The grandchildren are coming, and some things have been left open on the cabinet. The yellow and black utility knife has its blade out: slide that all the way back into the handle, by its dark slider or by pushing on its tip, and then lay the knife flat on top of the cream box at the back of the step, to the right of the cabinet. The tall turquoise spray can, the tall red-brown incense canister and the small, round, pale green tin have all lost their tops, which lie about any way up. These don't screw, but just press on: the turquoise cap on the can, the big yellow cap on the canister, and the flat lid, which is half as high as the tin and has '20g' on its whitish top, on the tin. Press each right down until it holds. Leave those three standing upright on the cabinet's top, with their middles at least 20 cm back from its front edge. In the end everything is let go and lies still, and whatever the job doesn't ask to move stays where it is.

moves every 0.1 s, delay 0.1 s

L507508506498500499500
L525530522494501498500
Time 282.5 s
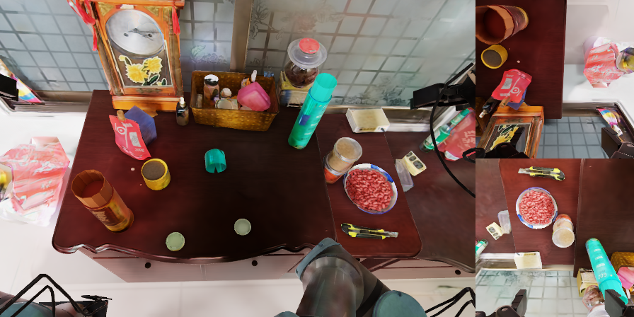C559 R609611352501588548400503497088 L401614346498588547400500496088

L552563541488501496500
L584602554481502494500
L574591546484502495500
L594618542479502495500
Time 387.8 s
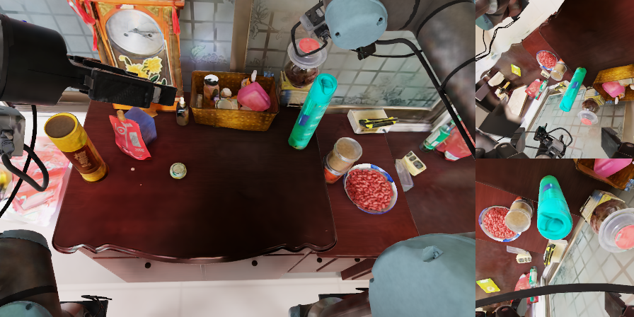C559 R581616401547584528460492591088 L485578322571559539433540562087

R576623574488507517500
R560594555491505514500
R585623561491507519500
R568596545494505515500
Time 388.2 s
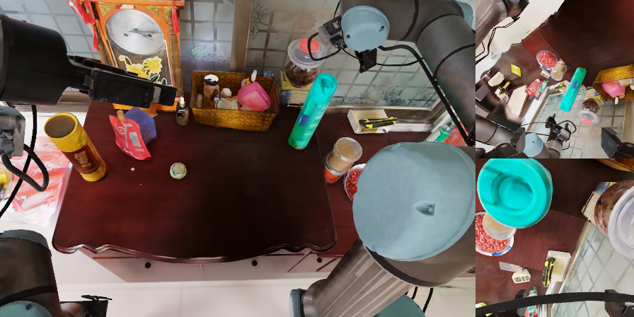C559 R597642417537591518466495594088 L485578322571559539433540562087

R594627548494507520500
R574599534496505515500
R597626533496507520500
R575598522497505515500
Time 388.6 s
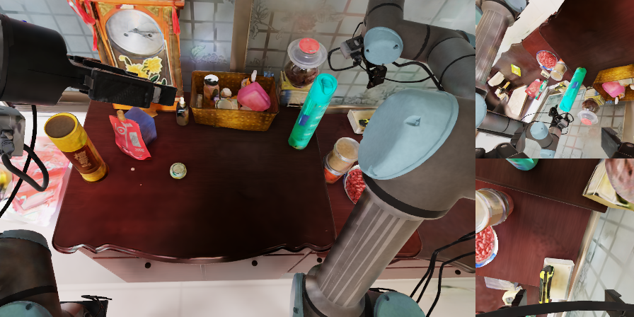C559 R617668428524596512471495596088 L485578322571559539433540562087

R593618517498506519500
R571589510499505514500
R581600505501506516500
R579597500502506516500
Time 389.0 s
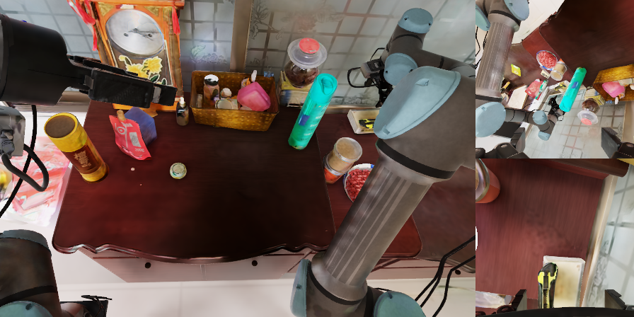C559 R637694432511599510477493597088 L485578322571559539433540562087

R568585497502505514500
R549562496502504510500
R530539497501502506500
R516521498501501503500
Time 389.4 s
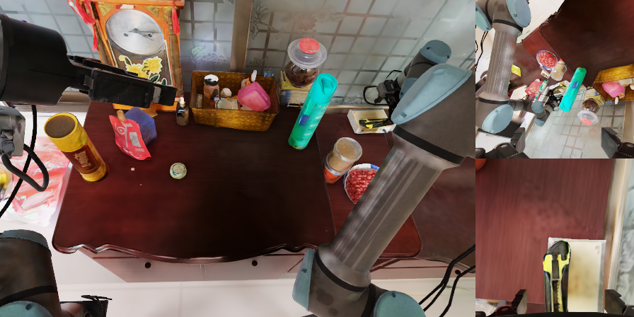C559 R653714431500599511483489598088 L485578322571559539433540562087

R508511499
R504505500
R502503500
R500502500
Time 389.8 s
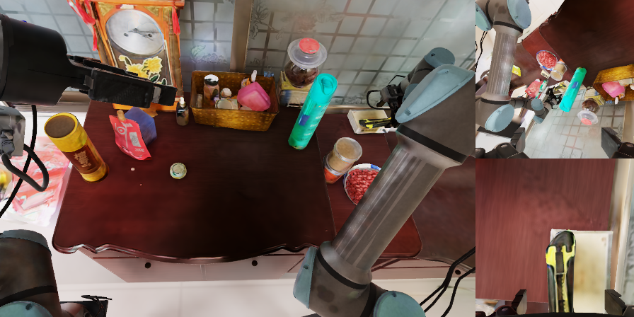C559 R656717431498599512483488598088 L485578322571559539433540562087

hold
hold
hold
hold
R499504499500498500479
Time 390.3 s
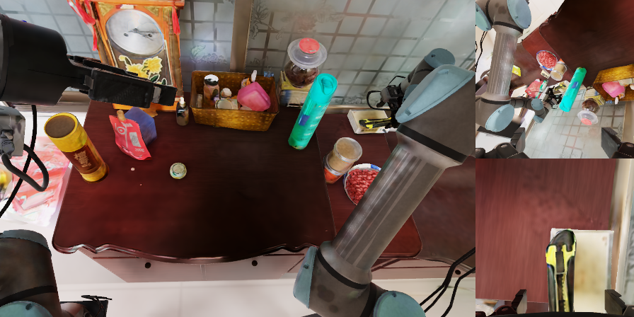C559 R656718431498599512483488598088 L485578322571559539433540562087

R499509498500496500479
R499514499500495500474
R499518500500496500474
R499520501500497500484
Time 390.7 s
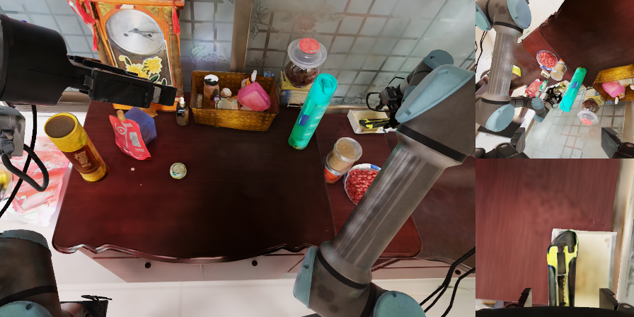C559 R656719431498599512481488597072 L485578322571559539433540562087

R499520501
R499518501
R499516501
R499513501
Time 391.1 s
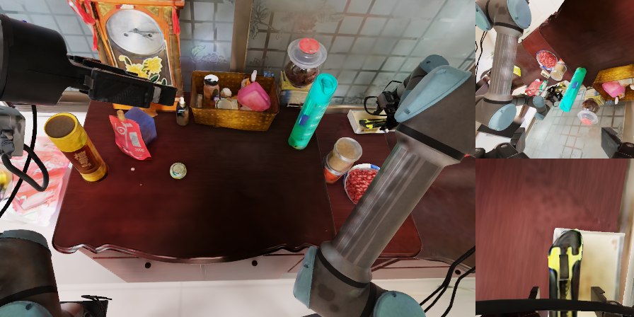C559 R656724431498599512479488597062 L485578322571559539433540562087

R499510501
R499507501500500500460
R499505501500500500460
R499503500500500500460
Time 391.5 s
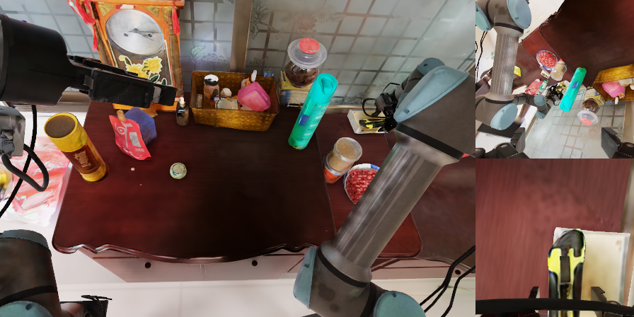C559 R656727431498599512479488597062 L485578322571559539433540562087

R500501500
R500501500500500500460
R500501500500500500460
R499495502500500500460
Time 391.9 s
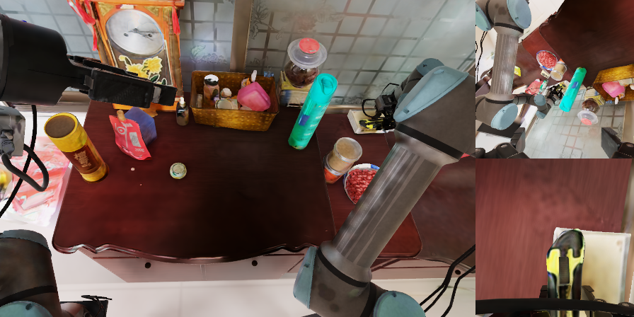C559 R656727431498599512479488597042 L485578322571559539433540562087

R497490504500500500460
R494488509500502500490
R492488514500504500490
R490489518500506500490
